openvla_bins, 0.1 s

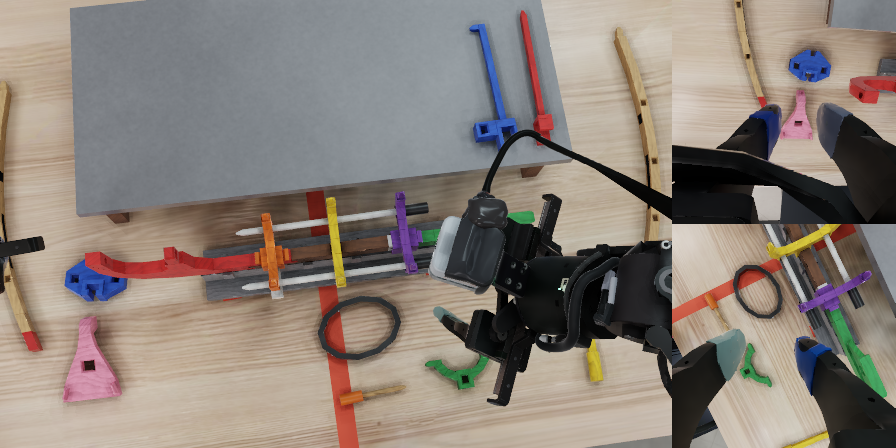R 99 58 661, -54 5 84, 32 -91 26, 35. L -294 25 652, 3 -5 100, 98 -19 -4, 23. Camera 824, 0 -26 -97

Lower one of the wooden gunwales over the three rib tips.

128 128 128 128 128 128 91 125 131 132 127 125 126 61
